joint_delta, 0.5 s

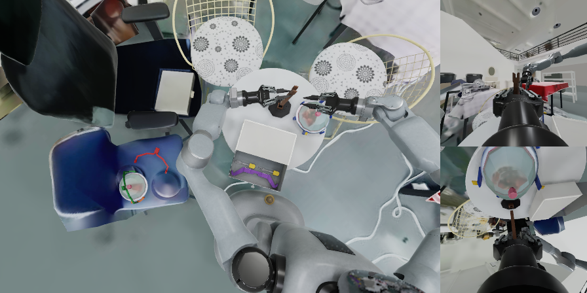R joints 21 58 -74 64 -105 -1 50, 591 45 179, 5 91 -42, -99 11 13, 29. L joints 170 52 -95 -45 -117 -42 76, 603 119 195, 26 -95 15, -96 -26 -1, 19. Camera 221 327 1141, 12 2 -99, 20 -98 0

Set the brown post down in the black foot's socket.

R512549493445463469529499 L500500500500500500500481
